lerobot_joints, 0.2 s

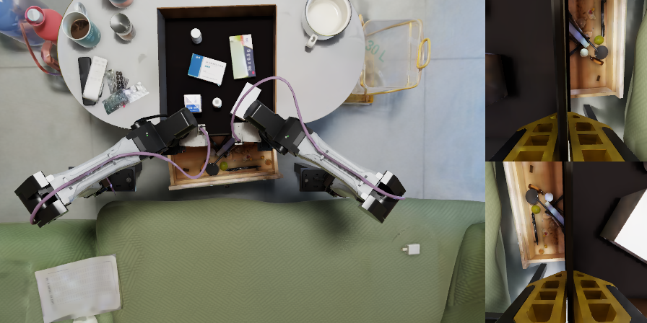R joints 55 89 65 -55 -8 -37, 157 -114 103, -1 24 -97, 100 5 0, 4. L joints -58 87 61 -52 6 28, 145 113 93, 2 -24 -97, -100 -5 0, 4. Camera 151 2 1101, -8 -7 -99, 1 -100 7
{"right_j1.pos": 55.1, "right_j2.pos": 88.6, "right_j3.pos": 65.0, "right_j4.pos": -55.2, "right_j5.pos": -8.4, "right_j6.pos": -37.4, "right_grip.pos": 4, "left_j1.pos": -58.1, "left_j2.pos": 87.5, "left_j3.pos": 60.9, "left_j4.pos": -51.6, "left_j5.pos": 6.5, "left_j6.pos": 28.1, "left_grip.pos": 4}

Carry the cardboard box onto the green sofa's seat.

{"right_j1.pos": 62.7, "right_j2.pos": 82.6, "right_j3.pos": 61.6, "right_j4.pos": -54.9, "right_j5.pos": -5.2, "right_j6.pos": -30.1, "right_grip.pos": 0, "left_j1.pos": -65.8, "left_j2.pos": 81.5, "left_j3.pos": 58.1, "left_j4.pos": -52.6, "left_j5.pos": 3.1, "left_j6.pos": 20.3, "left_grip.pos": 0}
